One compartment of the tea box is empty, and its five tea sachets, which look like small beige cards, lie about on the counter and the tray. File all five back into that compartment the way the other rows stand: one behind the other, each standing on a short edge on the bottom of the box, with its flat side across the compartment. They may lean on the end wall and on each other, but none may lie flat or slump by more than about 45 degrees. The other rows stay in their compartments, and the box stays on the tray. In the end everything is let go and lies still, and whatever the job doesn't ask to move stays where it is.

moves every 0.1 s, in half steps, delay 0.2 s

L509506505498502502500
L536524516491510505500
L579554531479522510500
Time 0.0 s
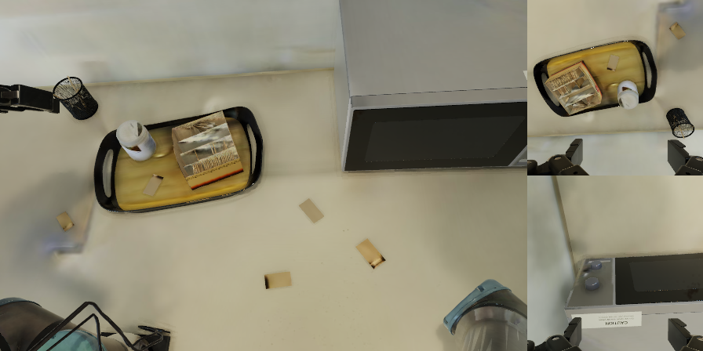C560 R617614333503588547400499509087 L389612349505587550400500509088

L632590543466538516500
L686626547453554525500
L737664537444568532500
L697636524455556527500
L725660501448564534500
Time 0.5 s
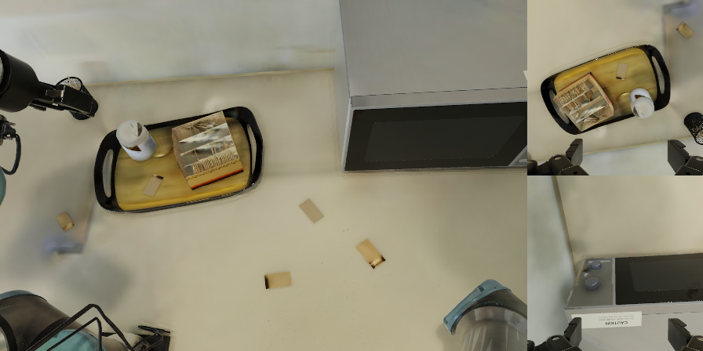C560 R617614333503588547400499509087 L403622354505593538403496524088

L666618492463546526500
L701652468454558535500
L729684433447570544500
L690654439456558537500
L708684403450568547500
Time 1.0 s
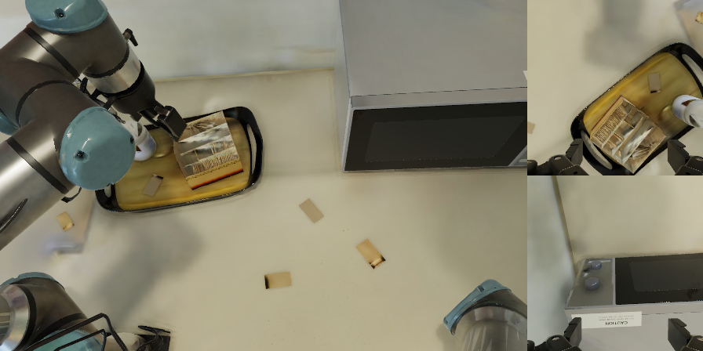C560 R617614333503588547400499509087 L434645354497599513416490553088

L650636420464550536500
L664664386459560546500
L666688350456568553500
L631654372465556544500
L626670345464560552500
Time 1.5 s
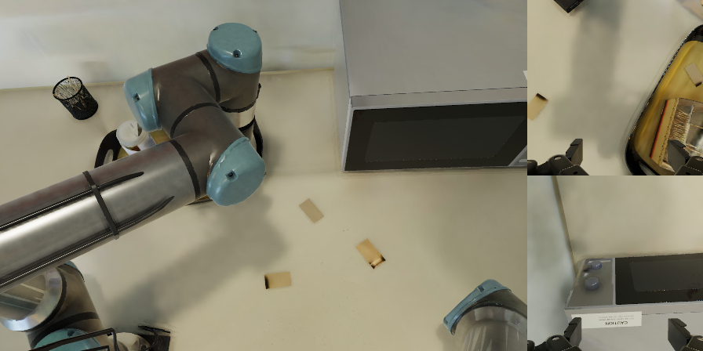C560 R617614333503588547400499509087 L463670342476597493440490579088

L607672331466560555500
L580634364475548543500
L566634356475548545500
L550624363479544544500
L538614373481540542500
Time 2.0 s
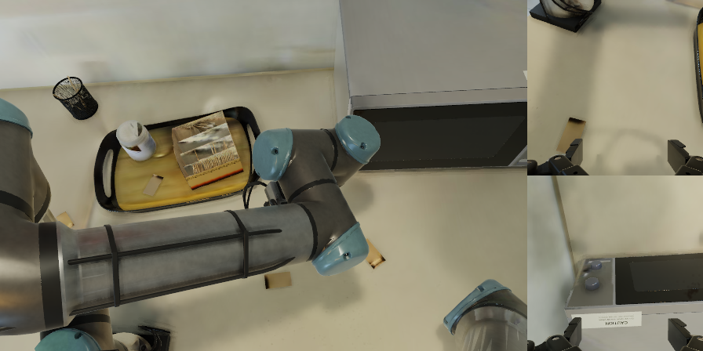C560 R617614333503588547400499509087 L481695320448585488469495595088

L526590396486532535500
L516562429489522523500
L509536459494514513500
L504518478497508508500
L503510490
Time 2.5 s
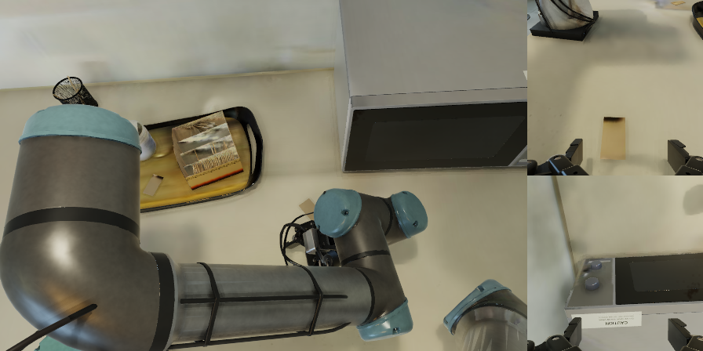C560 R617614333503588547400499509087 L486710303431572492488499599088

L503504494
L502502498
hold
hold
hold
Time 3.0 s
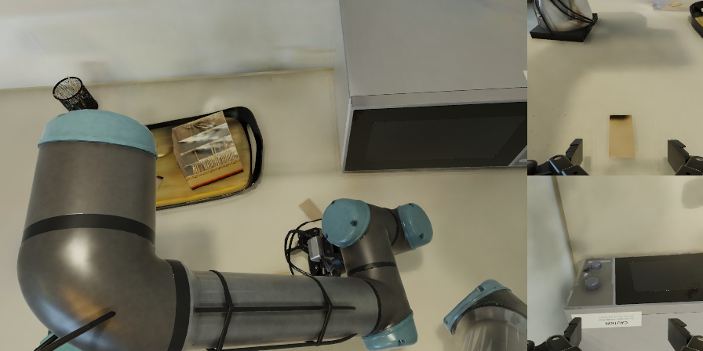C560 R617614333503588547400499509087 L487711301429570494491500600088

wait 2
L498504500500498498460
L494508499500498498460
L492512499500498500460
L490514497
L490514497500498500462
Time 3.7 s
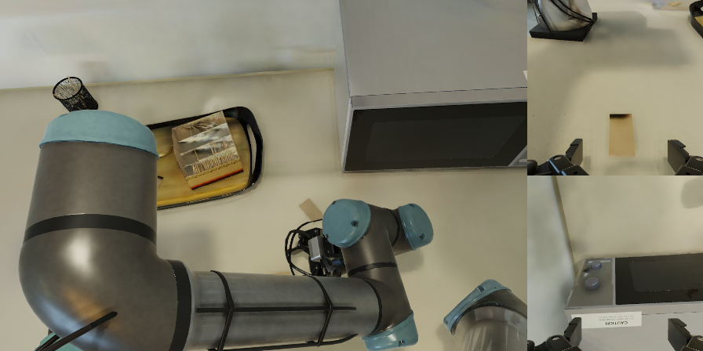C560 R617614333503588547400499509087 L487712301429571494491500600083

L490514497500498500477
L490514497500498500491
L492514499500500500491
L492512499
L492512499
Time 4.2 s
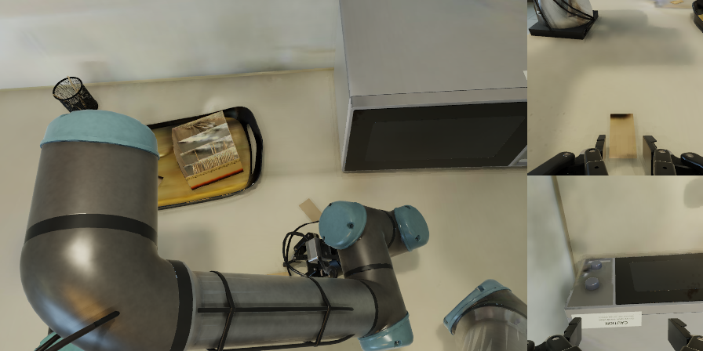C560 R617614333503588547400499509087 L486714300430571493490500600041

L494510499
L494510499
L496508500
L496508500
L498508500
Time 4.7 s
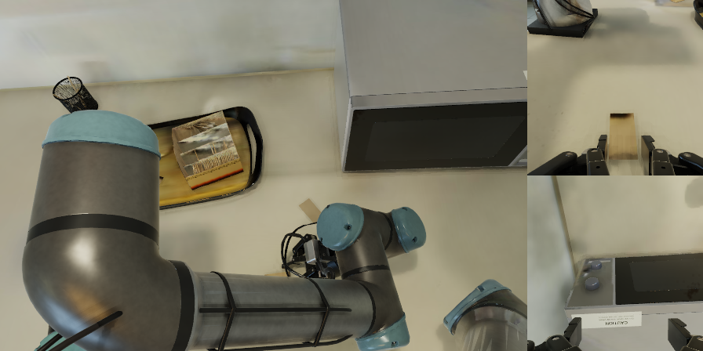C560 R617614333503588547400499509087 L485715300430571493490500600039

L498510500
L498508500
L498508500
L498508500
L498508500
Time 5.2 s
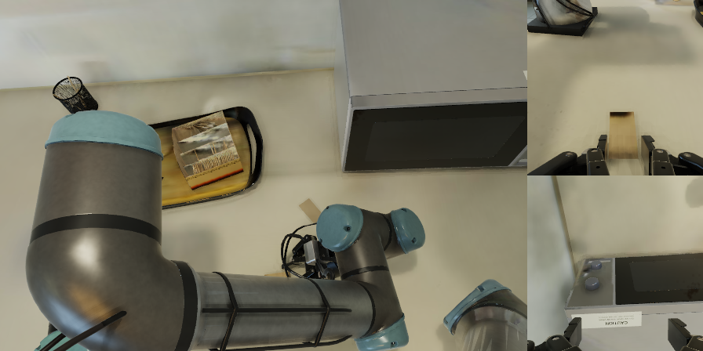C560 R617614333503588547400499509087 L485716300430571493490500600039

L498508500
L498508500
L498506500
L498504500
L498504500
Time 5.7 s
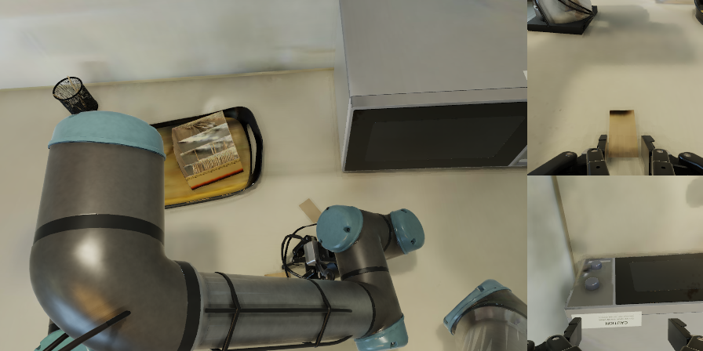C560 R617614333503588547400499509087 L485717300430571493490500600039

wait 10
L498500500
L498500500500498500493
L498500500500498500493
L498500500500498500493
L498498500
L500494500500500500466
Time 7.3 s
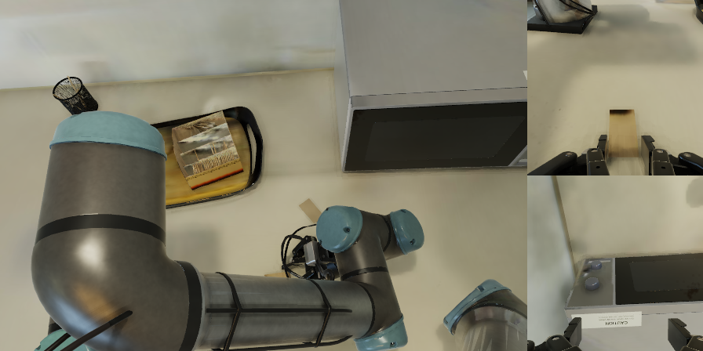C560 R617614333503588547400499509087 L485718300429571493490500600037

L502488500500500500468
L504488498500500500468
L504488498500500498468
L504484500500500498470
L504480500500500498470
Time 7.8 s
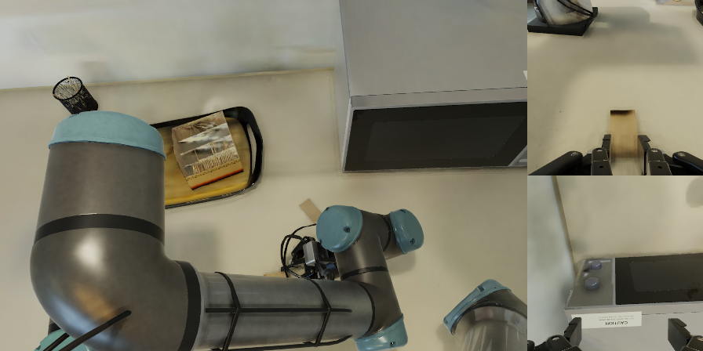C560 R617614333503588547400499509087 L485717300429570493490500599031

L504460500500500498470
L504442500
L490416533496492485490
L477394566491486471490
L463380596489480456490
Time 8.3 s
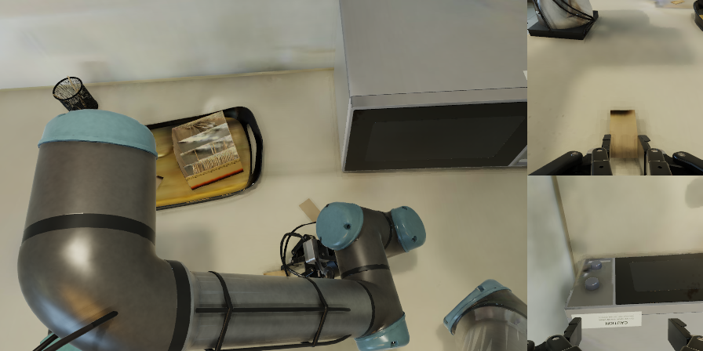C560 R617614333503588547400499509087 L485713300430571493490500599031

L453372615486476448490
L461400594489480456490
L459396598489478454490
L458394604489478453490
L453382615488476448490
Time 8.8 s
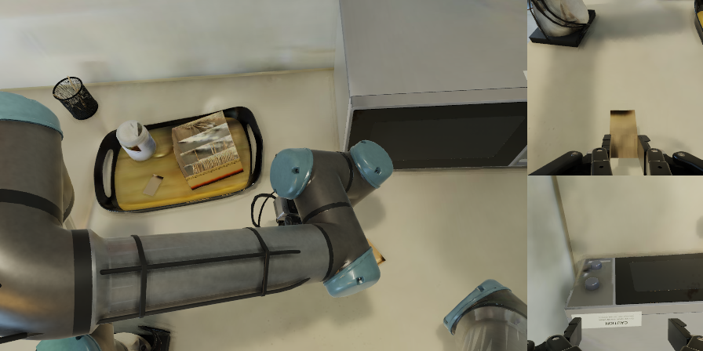C560 R617614333503588547400499509087 L480697313446582482481509598031

L463404593491480459490
L463398600489480454490
L474424572492486467490
L482446550494490477490
L489466529498494486490
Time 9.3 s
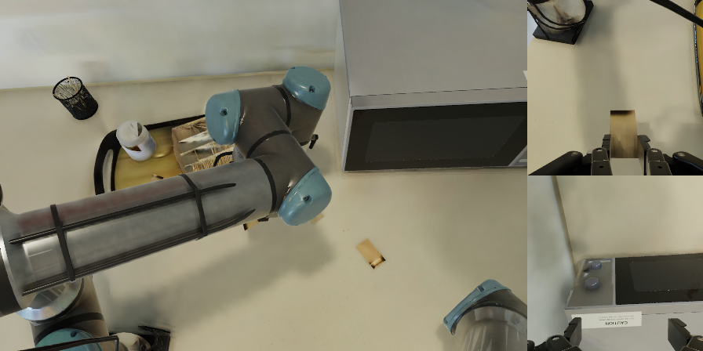C560 R617614333503588547400499509087 L474682328468591472474520594031

L494480515499496492490
L497488508
L500492504
L502494502
L502496500
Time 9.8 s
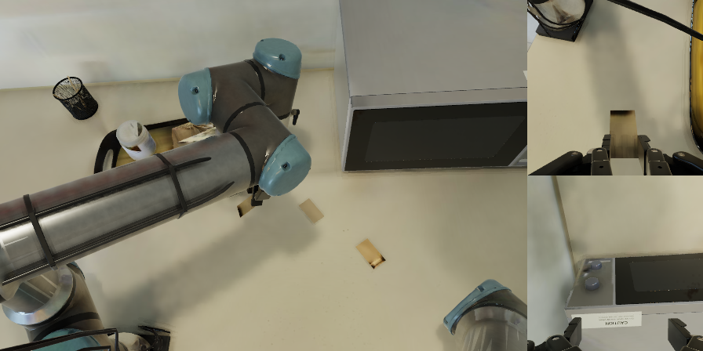C560 R617614333503588547400499509087 L472677333477592469472524593031

hold
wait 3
L501504506
L501512524503498492490
L502522553504494482490
L500532587508490469490
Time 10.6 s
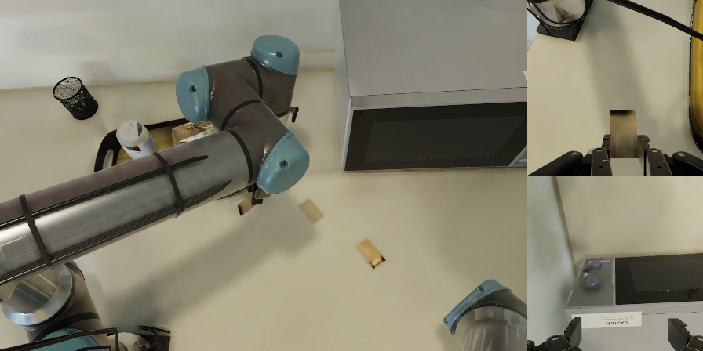C560 R617614333503588547400499509087 L472676333478593469472524593031

L495540620513486457490
L485542651518484448490
L470540678527482441490
L452532698533482437490
L430522708541482438490
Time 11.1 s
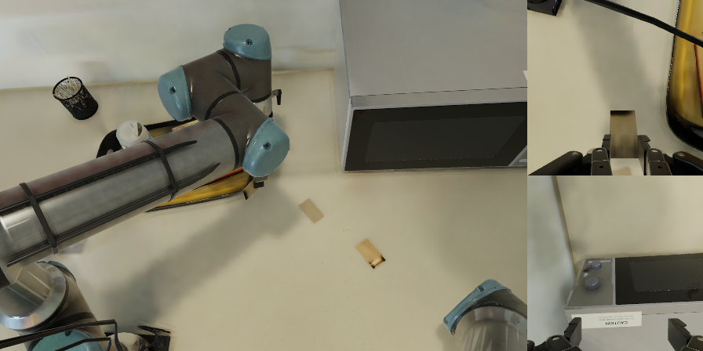C560 R617614333503588547400499509087 L473681347496596474471524593031

L410512707545484441490
L393500697548486445490
L383492678550488453490
L382486652549488461490
L394484621542490470490
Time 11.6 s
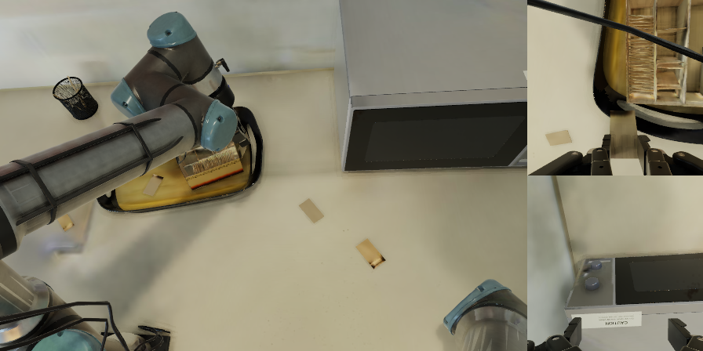C560 R617614333503588547400499509087 L463683378529596495469514594031

L416488587532492479490
L442492554520496486490
L464498530511498493490
L480502514504500496490
L489504505
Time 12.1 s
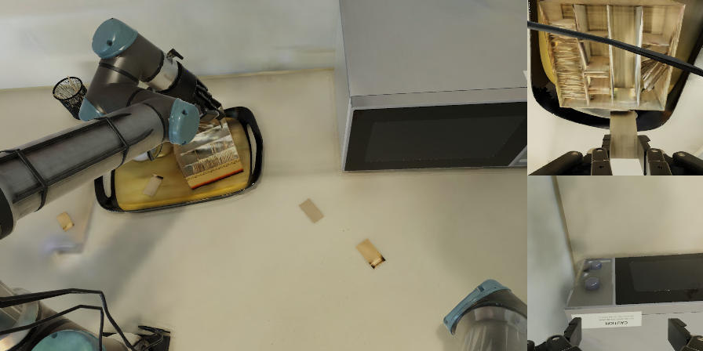C560 R617614333503588547400499509087 L449681395543589516466500594031

L494506501
L496506500
L498506500
L498504500
hold
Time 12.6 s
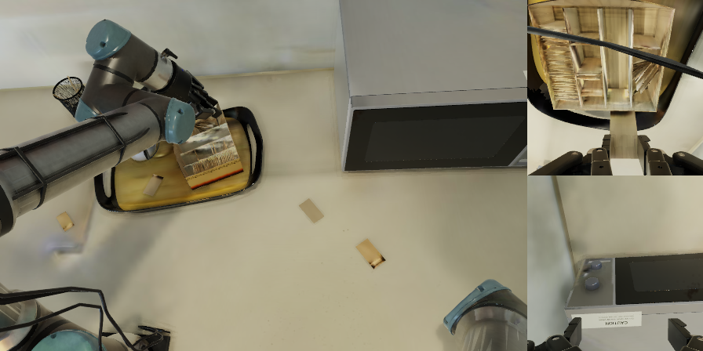C560 R617614333503588547400499509087 L447680397544588517466499594031

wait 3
L502512496
L505522494500498500490
L507532493
L507530495
L504526496
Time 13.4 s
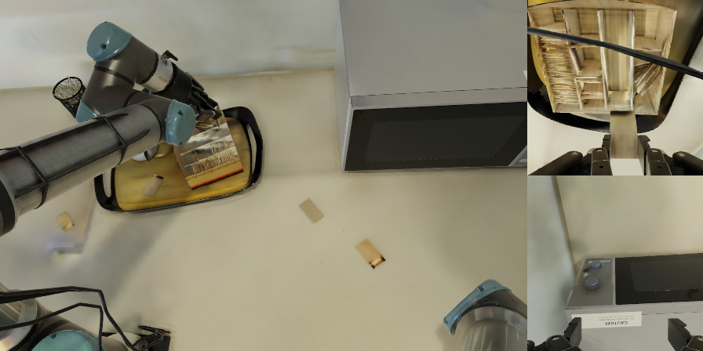C560 R617614333503588547400499509087 L447682396544588517466499594031

L502520498
L502514500
L502522500
L502530500
L502538500
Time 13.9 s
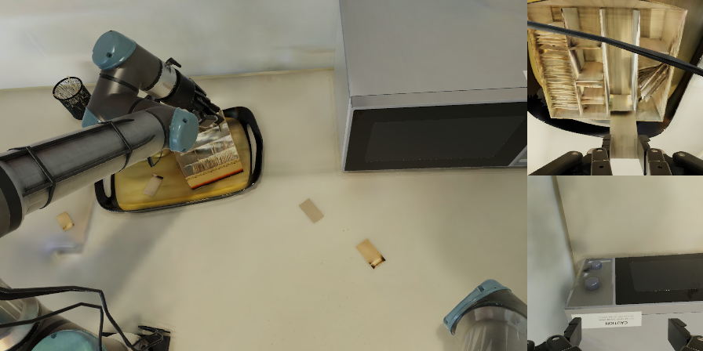C560 R617614333503588547400499509087 L448686396544588517465499594031

L500544500
L500546500
L500548500
L500538500
L500536500
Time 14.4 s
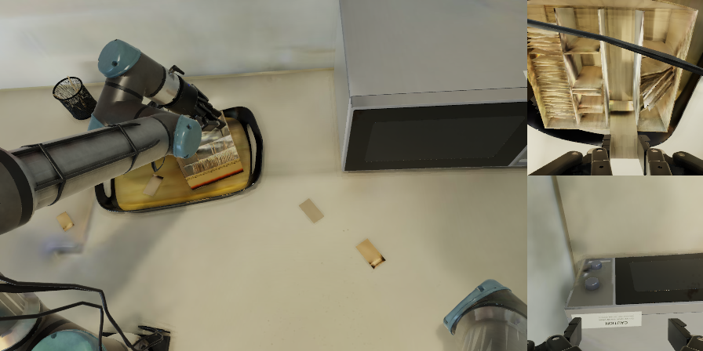C560 R617614333503588547400499509087 L448692396543588517465499594031

L500534500
L502530502
L502528502
L502522502
L500516500
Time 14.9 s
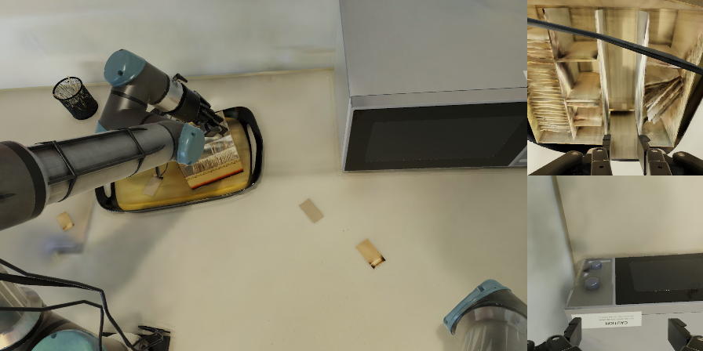C560 R617614333503588547400499509087 L448697395543588517465499594031

L500510500502500500514
L500506500502500500510
L500502500502500500510
L502500500500500500510
L502498500500500500510
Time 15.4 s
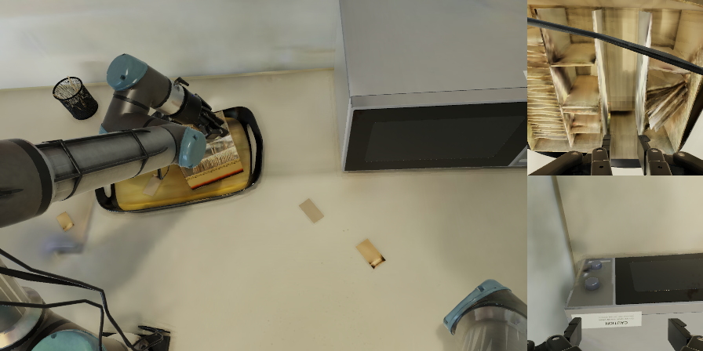C560 R617614333503588547400499509087 L448700396543588517465499594031

hold
L502468500
L500440500
L477406485509512505514
L453384471517526510514
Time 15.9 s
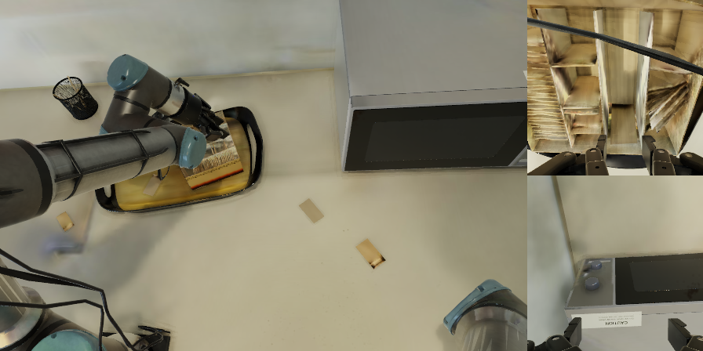C560 R617614333503588547400499509087 L448699395543589517465499594041

L428372456525540513514
L414366444530548517514
L404366437532552518505
L401364435534554520500
L399364432534554520500
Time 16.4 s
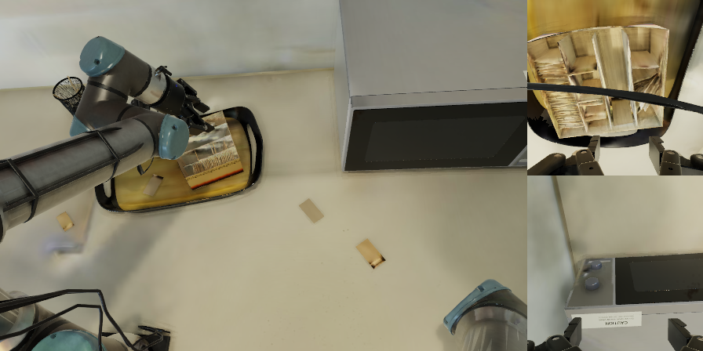C560 R617614333503588547400499509087 L441683391541589519479489597055

L399364432534556520500
L423396447526542515500
L448430464519530510500
L470460479511516505500
L483480488506508503500
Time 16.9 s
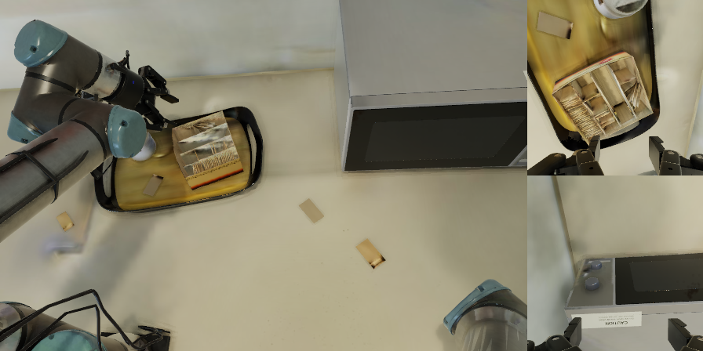C560 R617614333503588547400499509087 L427663382539589523508472596055

L491490493
L494494497
L498498498
L500498500
hold
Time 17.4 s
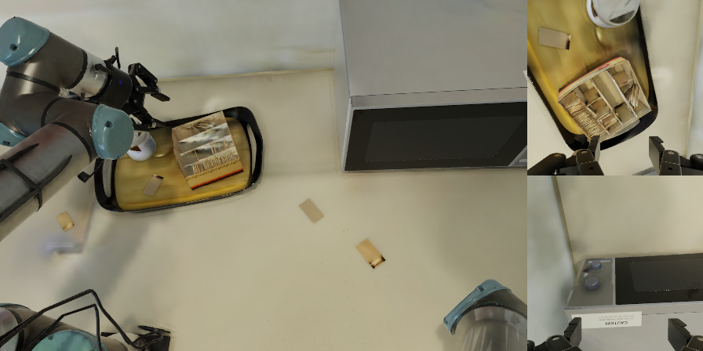C560 R617614333503588547400499509087 L424659380538589524513469594055

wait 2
L500504502
L498510502502504502500
L496520504506510505500
L492534503511518509500
L487548505517528512500
L483560504521536514500
L477572504524542519500
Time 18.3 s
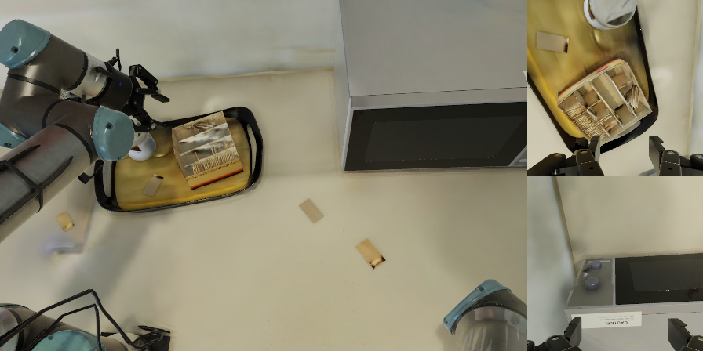C560 R617614333503588547400499509087 L423661380538589525517467593055

L474582501528548521500
L468590498531554526500
L464598494533560528500
L461602490535564530500
L458604483536568534500
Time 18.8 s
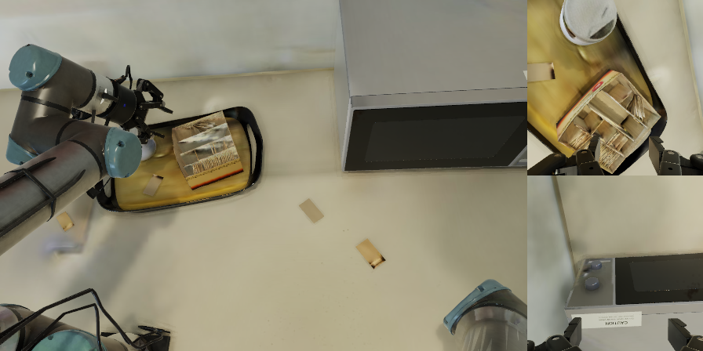C560 R617614333503588547400499509087 L420672380535589529540458581055

L454604477536570536500
L451602472538572538500
L447600466538574540500
L446596462536574542500
L445590456536574542500
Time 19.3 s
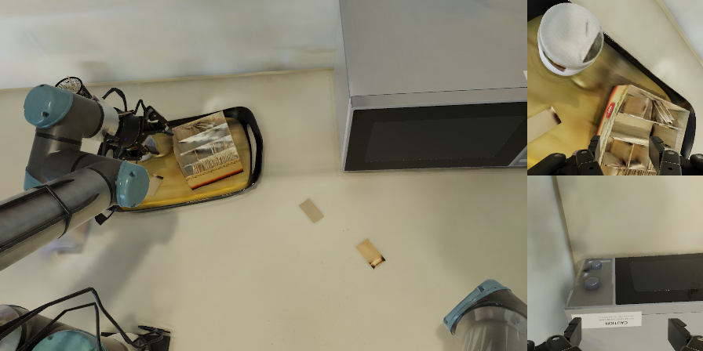C560 R617614333503588547400499509087 L414687378530589534572455553055

L445584452534574542500
L445578450532572542500
L447570448530568542500
L450562446528564541500
L452554446526560539500
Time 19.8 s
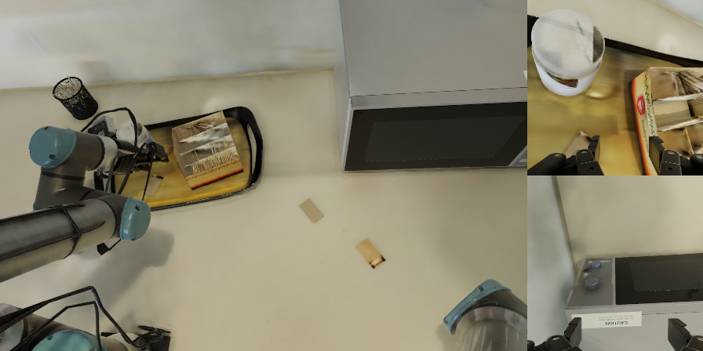C560 R617614333503588547400499509087 L406700371525588540594468513055

L453546449524556537500
L457538451520550534500
L463532456517544530500
L468524462515538528500
L475518469512530521500
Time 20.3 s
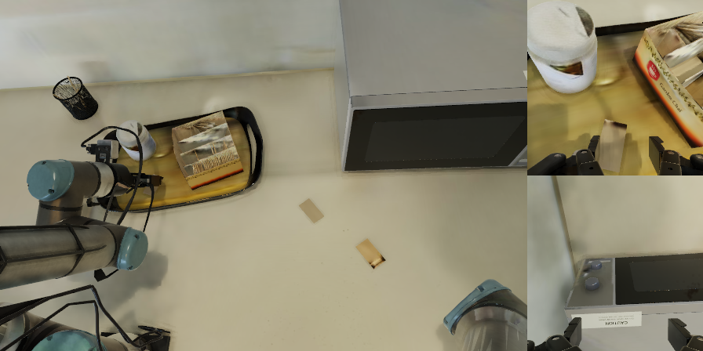C560 R617614333503588547400499509087 L399708364521587544597487480055

L482514478508522515500
L490508485505514511500
L493506491503508506500
L496504496
hold
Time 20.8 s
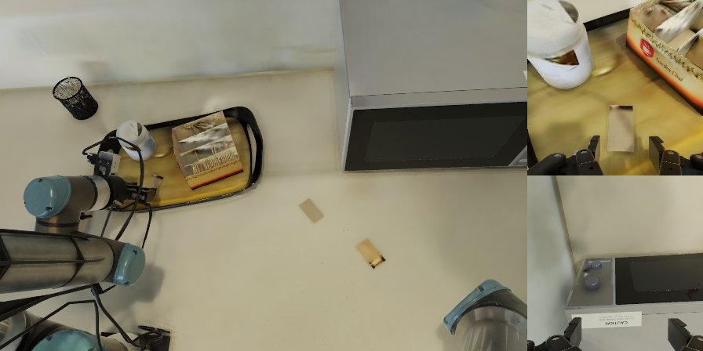C560 R617614333503588547400499509087 L395711359518587547594499465055

hold
hold
hold
hold
hold
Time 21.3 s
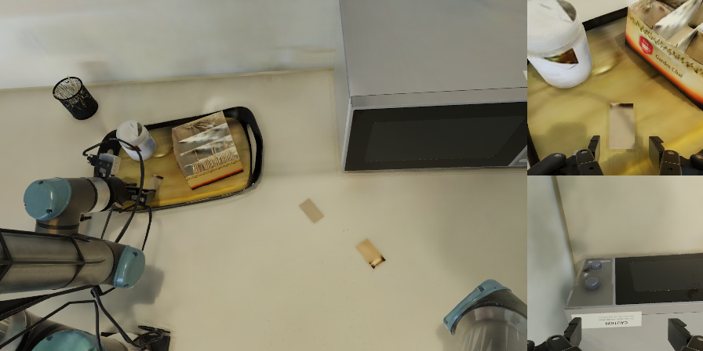C560 R617614333503588547400499509087 L395711359518587547593500464055

L500504502498500500485
L502508504498500500485
L501510508498500500485
L503512510
L503512510500500498494
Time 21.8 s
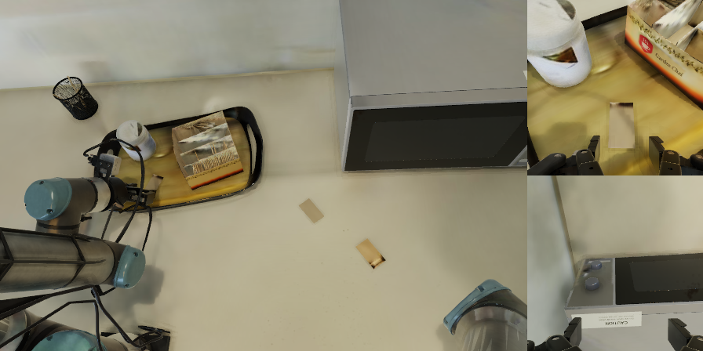C560 R617614333503588547400499509087 L395712359518587546593500464050

L503512510
L501510510
L501510508
L501508508
L501508508
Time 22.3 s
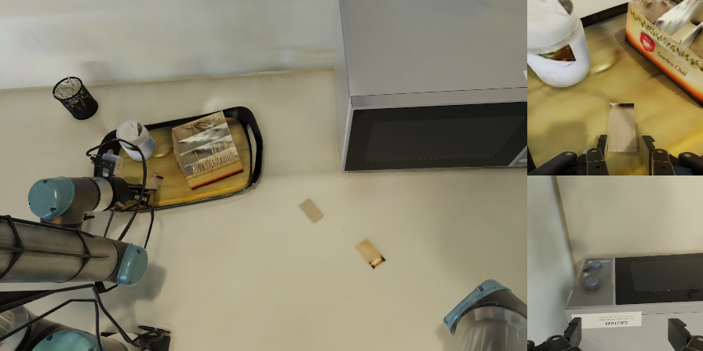C560 R617614333503588547400499509087 L395714360518587546593500464040

L501506508
L501506508
L501506506
L501506506
L501504506
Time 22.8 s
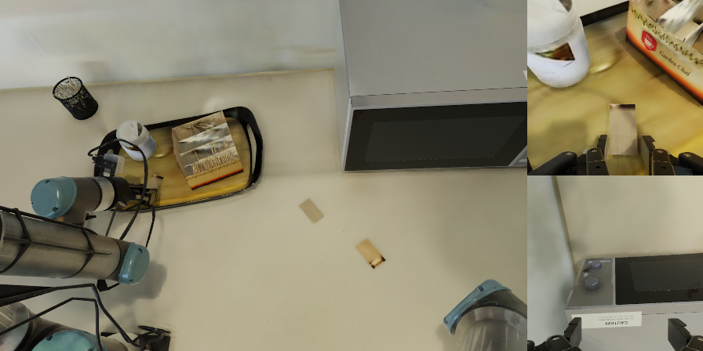C560 R617614333503588547400499509087 L395715361518587546593500464040

L501504506
L502506504
L502506504
L500506502
L500504502
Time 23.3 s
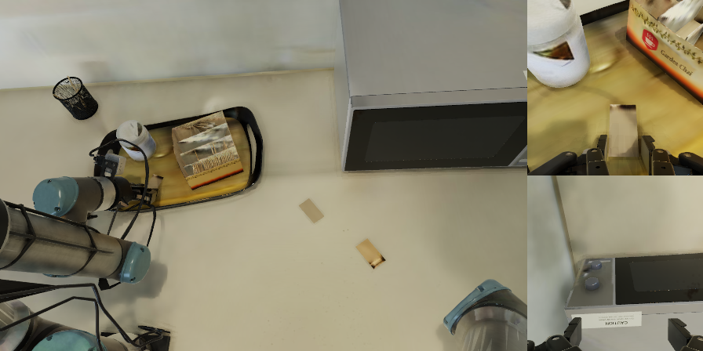C560 R617614333503588547400499509087 L395716361518587546593500464040

L500504502
hold
hold
hold
hold
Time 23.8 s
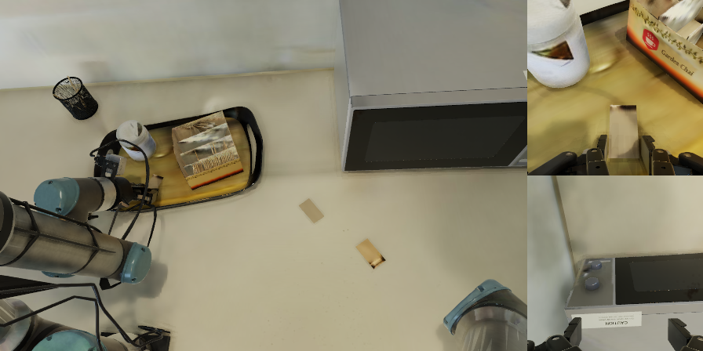C560 R617614333503588547400499509087 L396717362518586547593500464040

hold
L500502500
L500500500
L500500500500500502493
L500500498498500502493
L500500498500500502493
hold
L500500498500500500465
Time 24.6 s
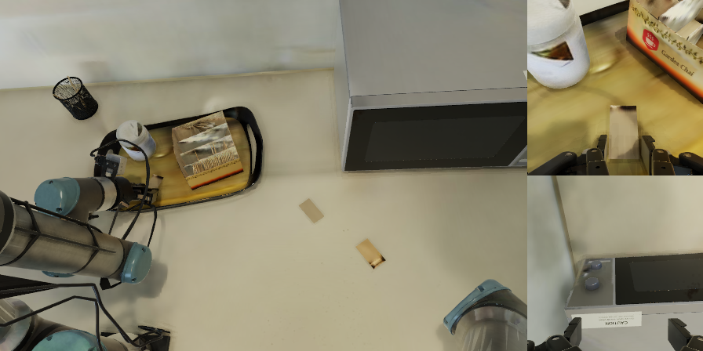C560 R617614333503588547400499509087 L396717362518586547593500464038

L500500498498500500468
L500500498498500500468
L500500498498500500468
L500494500498500500469
L500488500500500500469
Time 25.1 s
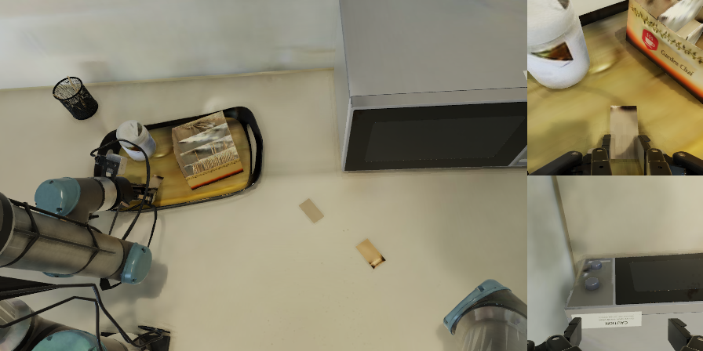C560 R617614333503588547400499509087 L396716362518587547593501464032

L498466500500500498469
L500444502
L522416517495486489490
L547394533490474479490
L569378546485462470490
